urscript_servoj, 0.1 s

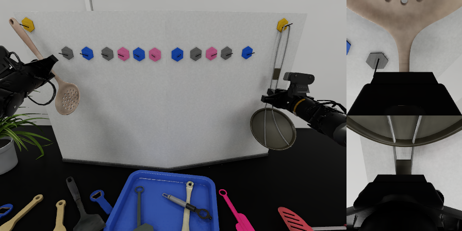R joints -16 115 -101 -71 -20 71, 600 -409 345, 100 -1 -2, 1 100 3, 26. L joints 7 109 -106 27 -4 -60, 581 357 446, 99 7 14, 1 85 -53, 14. Camera 1 -12 549, 90 -4 -43, -5 -100 0
servoj([-0.2728, 2.0035, -1.7659, -1.2426, -0.3431, 1.2413]) # right
rq_move(179) # right
servoj([0.1147, 1.8971, -1.8538, 0.4778, -0.0715, -1.0482]) # left
rq_move(213) # left

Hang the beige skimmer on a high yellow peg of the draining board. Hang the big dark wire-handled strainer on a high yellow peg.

servoj([-0.2735, 1.9987, -1.7666, -1.2471, -0.3445, 1.2401]) # right
rq_move(255) # right
rq_move(255) # left
